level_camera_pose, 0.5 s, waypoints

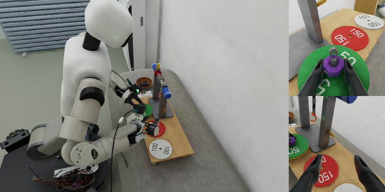R 32 620 565, 55 26 79, 84 -17 -52, 46. L -11 716 727, 74 34 -58, -62 0 -79, 26. Camera 827, 0 66 75, 100 0 0
R508655391555526579584483448046 L497679432574534442438500421026

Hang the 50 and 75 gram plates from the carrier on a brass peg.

R512667391570527567570454446046 L497679432574534443439500421000
